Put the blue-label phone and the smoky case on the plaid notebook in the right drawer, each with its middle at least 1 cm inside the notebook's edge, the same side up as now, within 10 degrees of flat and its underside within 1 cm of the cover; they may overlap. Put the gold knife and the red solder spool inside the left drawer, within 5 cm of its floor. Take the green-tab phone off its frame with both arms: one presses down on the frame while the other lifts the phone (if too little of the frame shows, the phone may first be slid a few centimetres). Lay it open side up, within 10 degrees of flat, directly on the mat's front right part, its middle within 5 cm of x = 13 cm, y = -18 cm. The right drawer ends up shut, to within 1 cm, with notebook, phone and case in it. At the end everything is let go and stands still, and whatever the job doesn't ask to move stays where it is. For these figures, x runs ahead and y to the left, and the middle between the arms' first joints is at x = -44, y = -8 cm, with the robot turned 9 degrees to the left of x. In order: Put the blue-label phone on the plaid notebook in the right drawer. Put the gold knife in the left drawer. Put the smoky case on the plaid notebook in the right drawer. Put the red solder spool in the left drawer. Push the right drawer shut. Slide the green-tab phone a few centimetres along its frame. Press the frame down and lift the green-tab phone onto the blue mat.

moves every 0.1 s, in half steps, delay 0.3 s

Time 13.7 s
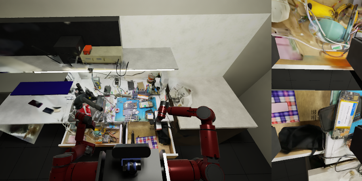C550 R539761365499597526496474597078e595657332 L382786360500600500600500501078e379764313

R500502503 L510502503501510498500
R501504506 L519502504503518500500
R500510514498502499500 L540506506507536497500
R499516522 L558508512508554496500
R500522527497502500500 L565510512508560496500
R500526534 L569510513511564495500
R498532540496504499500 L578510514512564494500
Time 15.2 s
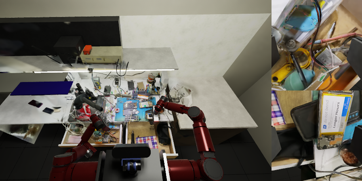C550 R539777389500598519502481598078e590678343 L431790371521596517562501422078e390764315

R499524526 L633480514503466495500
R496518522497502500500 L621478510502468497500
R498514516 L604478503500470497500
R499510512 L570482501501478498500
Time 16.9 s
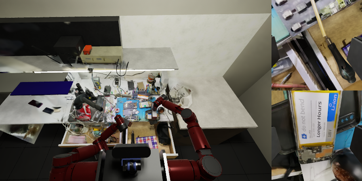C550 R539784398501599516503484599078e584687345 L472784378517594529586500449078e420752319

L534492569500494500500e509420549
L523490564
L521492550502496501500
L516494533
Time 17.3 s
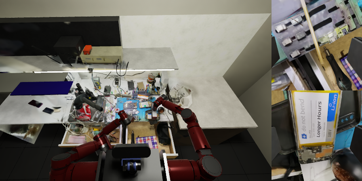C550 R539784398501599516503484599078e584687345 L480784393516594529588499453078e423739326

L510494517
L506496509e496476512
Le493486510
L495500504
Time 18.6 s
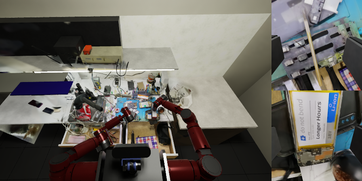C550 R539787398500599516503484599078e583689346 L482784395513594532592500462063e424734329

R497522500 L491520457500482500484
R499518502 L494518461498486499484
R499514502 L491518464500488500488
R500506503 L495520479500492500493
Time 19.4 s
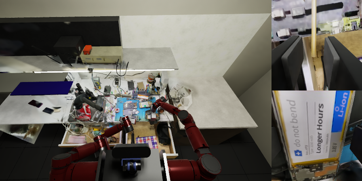C550 R538794400501599516503484599078e581694346 L478792381506594534598500482022e422748322

R499500502 L500504500
hold
hold
hold
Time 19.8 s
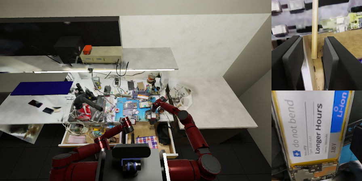C550 R538794400501599516503484599078e581695346 L478794381506594534598500483022e422750320

hold
R500502500497502500500 L500502500
R500504500 L500504500
R500506500497500500500 L500504500
R502504501494500501500 L502504501
R500504500
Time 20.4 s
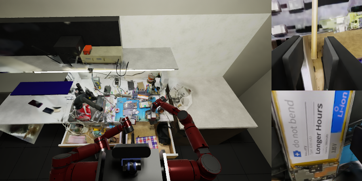C550 R538794400500599515504485599078e580696346 L478794381506594534598500483022e422750320

R500506500496500499500 L500502500
R500506500 L500504500
R497504500494502501500 L500504500
R500504500 L500504500
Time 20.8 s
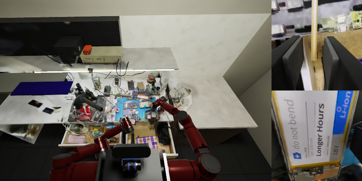C550 R538795400501599512503488599078e579697346 L478795382506594534598500483022e422750320

R497506500497500500500 L499504502
R500504500496500499500
R500504500494500501500 L500504500e509502491
Le509502491
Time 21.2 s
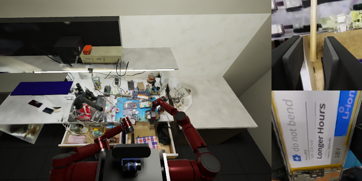C550 R538796400501600509504491600078e577700346 L478796382506594534598500482022e422750320

hold
hold
hold
R500500500500500500460 L500500500500500500479
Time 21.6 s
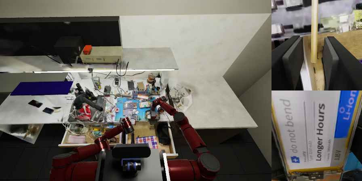C550 R538797401500600507504493600078e576701346 L478796382506594534598500483022e423751319

R500500500500500500460 L500500500500500500479
R500500500500500500460
R500500500500500500460
R500500500500500500460
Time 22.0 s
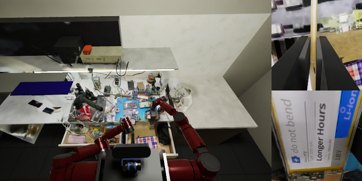C550 R538797400500600507504493600076e576701346 L478796382506594534598500483005e423751319

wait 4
R496494495 L500492500
R494488491 L500486500
R490472483 L498474496500502500496
R484458474 L496462492500504500496
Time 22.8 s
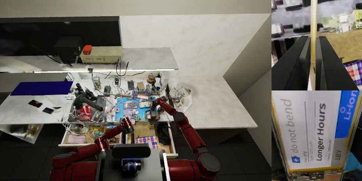C550 R537796399500600507504493600076e577699346 L478795382506594533598500483005e423750319

R480462463500516500490 L477474484500520497496
R477472454500530500490 L457488477500534497496
R474486440498544499490 L441500470498540499496
R471496427497558498490 L437504467497546498496
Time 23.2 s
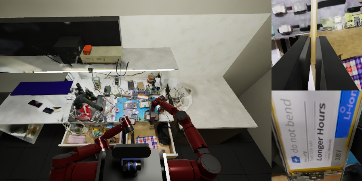C550 R534790394500600506510494599076e578694346 L476789379510594532597499475005e420752320

R468498425498560499490e473464486 L433506469498546496496
R468498425498560499490 L432504468498546496496e434534482
R472498426497560498490 L428506466497548498496e436526483
R468500425498560499490 L430506464496550495496
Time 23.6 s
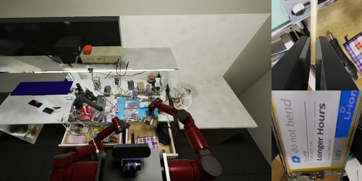C550 R527788378503600504551495586076e575686344 L464789372523594525582496443005e405759318

R468500425498560499490 L423508467497548498496
R468500425497560500490 L422510468498546499496
R468502425497560500490 L422512468498544499496
R470502425497560498490 L421514470497542500496
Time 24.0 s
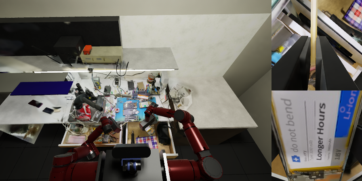C550 R519788359504600499589497546076e568680339 L447790363534594510549492413005e387763316

R475518435498550499490 L418516471499544502496
R478536448498540499490 L415518471500544500496
R487562466498524499490 L415522471499542502496
R493582483500510500490 L414526473499542502496
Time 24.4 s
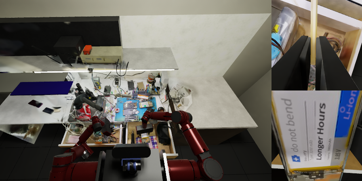C550 R513791345503600496600497504076e561680336 L430793356536593496514490401005e371763313

R498596489 L434536479502532501496
R502608494 L452544485504520501496
R502612494 L475556490506510499496
R500612493 L491564496507502500496
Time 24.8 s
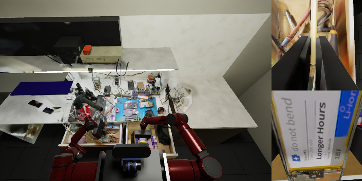C550 R511810342503600496600497495076e556691336 L415800350533594488486492401005e360762308

R499590492 L496554495
R499570492 L497542493
R501544496 L500528497
R501526496 L500518497
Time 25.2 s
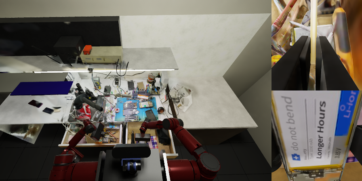C550 R511829342503600495600497495076e554706337 L413810350533594490483496402005e357764302

R500514500 L500510500
R500508497 L500506500
hold
hold
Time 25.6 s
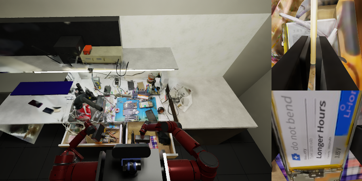C550 R511836341503600495600497495076e553714336 L413815350533594490483496402005e357765301

hold
hold
R500500500500500500514 L500500500503500500514
L500500500503500500510
hold
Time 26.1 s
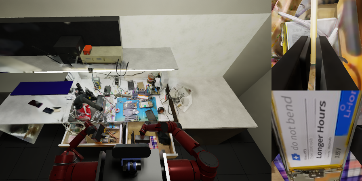C550 R511836341503600495600497495076e553715335 L413815350533594490483496402005e357766300

hold
hold
hold
hold
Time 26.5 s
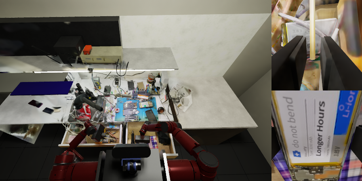C550 R511836341503600495600497495079e553714335 L413815350533594491483497402015e357766300

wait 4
R500494500 L500492500
R500488500 L500482500
R499472502 L508450506496500499500
R498456503 L516422512492500501500
R499414504 L532418531496490502507
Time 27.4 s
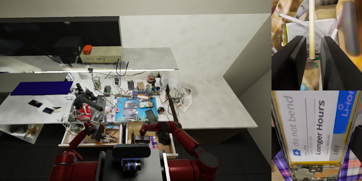C550 R511835341503600495600497496078e553712336 L413813349533594491483497402015e357765302

R502378504 L544424541497480500507
R501368508 L559444552502464497519
R500368507 L569462565510448497518
R504382522503498500500 L571470563510444497522
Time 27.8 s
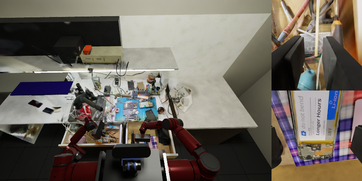C550 R511814340503600494600497496078e555695336 L420796356533594490497491400028e364761311

R508396537504496501500 L569472565510444497518
R516428563505490503500 L558476574508452499515
R523454588505484503500 L549480579506458499511
R531476608508482503500 L530484588504464498506
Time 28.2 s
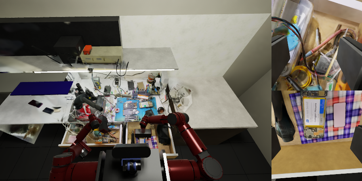C550 R512792344503600495600496498078e560680336 L432791369534594510536497407058e375760317

R533492622508480503500 L516486595504474498500
R535498623507480505500 L502486610502478501500
R536498622507480505500 L494486621500478500500
R532498607506484502500 L493486613500480500500
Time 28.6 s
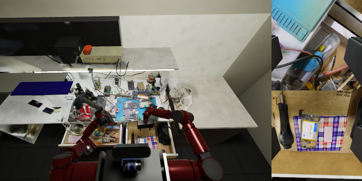C550 R519786370501600502599499516078e568680339 L439788391529593523562500421072e386752326

R525500589505486503500 L495488600502484501500
R517502559503490502500 L498488568502490501500
R510502534502496501500 L500490537500494500500
R504500515 L502494518
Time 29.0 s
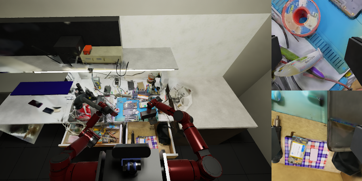C550 R525785391498600506596500529078e570687342 L437787413526593527572500430072e392741333

L502496504
hold
hold
R499504502500500500494 L503502500500504500500
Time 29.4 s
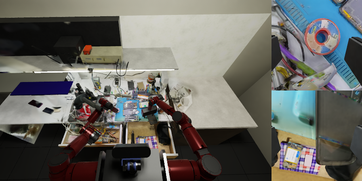C550 R527785395498600507595500531078e570691343 L437786418525593527574500432072e395733337

R499506502500500500494 L504504501500508500500
R499512502500500500483 L509510501500516500500
R498518503500500500484 L513516499500522500500
R498520503500502500479 L513518499500520500500
R498520503500502500483 L514520500500520500500
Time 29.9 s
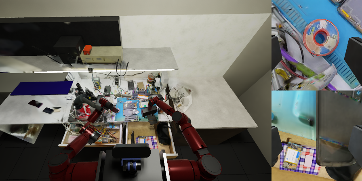C550 R526786396498600507595500530062e569692343 L438787418527593526569500427072e395732337

R499522504500500500481 L512520504500512500500
R500524503500500500485 L509520504500504500500
R499524502500502500491 L508518503
R499524502500500500495 L506516502
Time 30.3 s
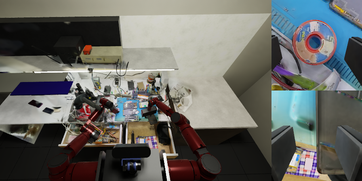C550 R526791397498600507596500530031e568697343 L441792418530593522559500419072e398728339

R500522500 L506512502
R500518500 L504510501
R500512500 L502506501
R500508500 L502504501
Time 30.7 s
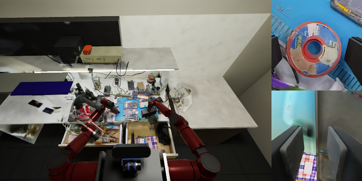C550 R526796397498600507596500529025e567700343 L442795419530593522558500419072e400726339

R500504500
hold
hold
hold
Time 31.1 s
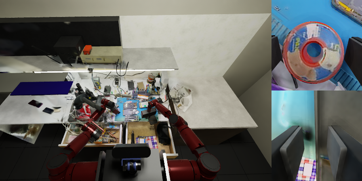C550 R526797397498600507596500529025e566702343 L442796419530593522558500419072e401725339

R500500500500500500475 L500500500500502500470
R500500500500500500475 L500500500500502500470
R500500500500500500492 L500500500500500500487
L500500500500500500489
L500502500500500500489
